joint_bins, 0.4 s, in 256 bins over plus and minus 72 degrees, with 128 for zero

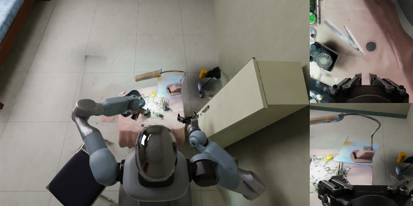R joints -78 35 17 136 61 -29 43, 437 -231 228, 83 7 -55, 11 -99 5, 104. L joints -28 -60 93 -84 -16 22 51, 468 140 35, 0 0 -100, -88 48 0, 17. Camera -95 11 1386, 47 -2 -88, -2 -100 1

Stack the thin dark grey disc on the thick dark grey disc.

128 128 128 128 128 128 128 255 131 124 126 119 127 142 124 83
